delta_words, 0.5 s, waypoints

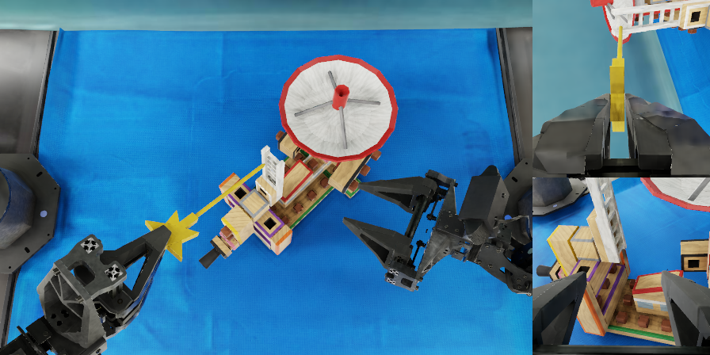R 114 605 149, -88 20 43, 46 20 87, 51. L -113 462 75, 65 39 65, -28 92 -27, 8. Camera 791, -2 95 30, 100 2 0

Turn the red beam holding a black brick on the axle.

R right 52 down 38 away 68 tipaway 16 cw 9 tipleft 3 open 1 L right 0 tipaway 0 close 8
